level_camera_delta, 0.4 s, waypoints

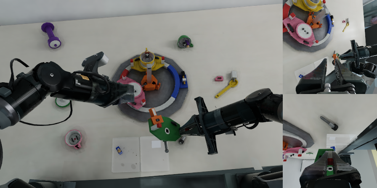R 108 609 165, -73 68 -10, 11 -3 -99, 10. L -59 496 228, 63 75 18, 77 -61 -17, 20. Camera 695, -4 90 43, 100 4 0

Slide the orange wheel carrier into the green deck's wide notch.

R498500497514476499490 L447485485523496512500
